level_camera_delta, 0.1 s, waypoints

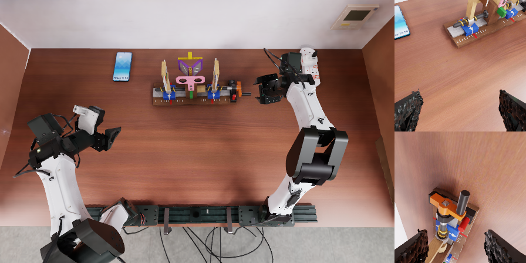R 240 779 428, -30 87 39, 19 45 -87, 47. L -292 693 251, 42 64 64, 87 -9 -49, 69. Camera 903, 0 95 31, 100 0 0

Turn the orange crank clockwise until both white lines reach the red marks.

R493525504489514503499 L500501500500500500501
